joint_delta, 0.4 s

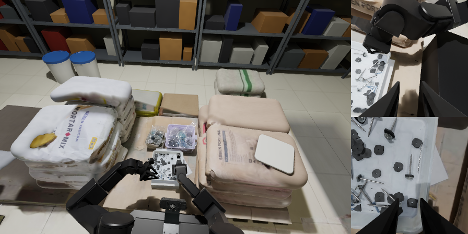R joints -31 4 50 -85 -16 -40 81, 469 -9 72, 40 7 -92, 17 -99 0, 30. L joints 31 -48 -39 105 82 -38 -60, 343 126 225, -1 -82 -58, -95 -18 26, 31. Camera -86 -7 1218, 68 4 -73, 9 -100 3

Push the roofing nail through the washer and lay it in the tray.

R501501502495502500501501 L500500500500500500500501
